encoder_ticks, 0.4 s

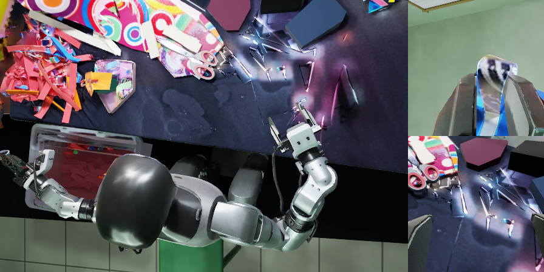R joints 3 -30 -44 -42 27 49 62, 236 -203 190, 75 57 -34, 60 -80 -1, 65. L joints 16 14 93 -3 65 -29 1, 5 520 228, 50 84 19, -12 29 -95, 15. Camera 181 -173 934, -4 21 -98, 16 -96 -21
2083,1712,1547,1565,2356,2608,2757,65,2226,2212,3101,2011,2783,1718,2056,15

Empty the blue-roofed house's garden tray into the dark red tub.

2083,1712,1547,1565,2356,2608,2757,65,2204,2225,3139,1927,2554,1804,1767,0
